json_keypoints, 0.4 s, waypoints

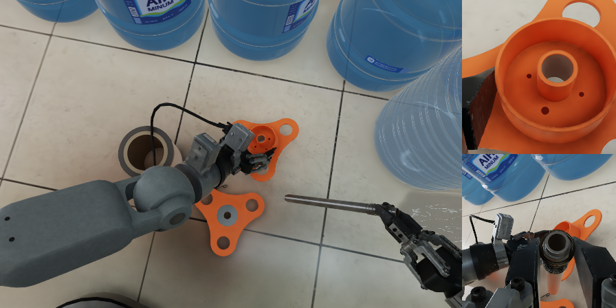R 393 -186 302, 51 75 -43, 47 -65 -59, 22. L 475 24 79, 68 -37 -63, -28 -93 24, 71. Camera 290 28 772, 18 7 -98, 41 -91 1
{"right": {"points": [332.3, -275.7, 353.1, 383.0, -171.9, 314.3, 402.9, -199.6, 289.3]}, "left": {"points": [393.3, 68.2, 154.7, 462.6, -18.7, 90.5, 488.3, 66.0, 68.4]}}

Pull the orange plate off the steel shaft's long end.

{"right": {"points": [318.5, -276.8, 392.9, 374.2, -186.6, 335.8, 385.6, -200.9, 327.8]}, "left": {"points": [395.1, 35.2, 126.9, 465.5, -31.8, 47.5, 490.9, 36.9, 45.9]}}
